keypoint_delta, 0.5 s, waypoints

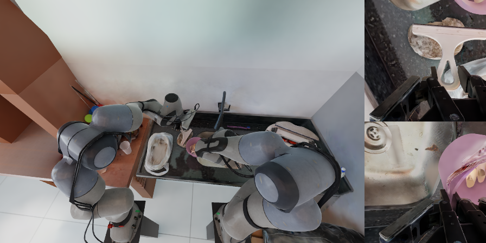R 134 922 536, -23 89 40, -97 -19 -14, 10. L -42 859 644, 9 98 18, -43 20 -88, 35. Camera 1058, -2 78 63, 100 3 0

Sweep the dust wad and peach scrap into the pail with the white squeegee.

R434474515496502492516511485 L493517573508493527487508459
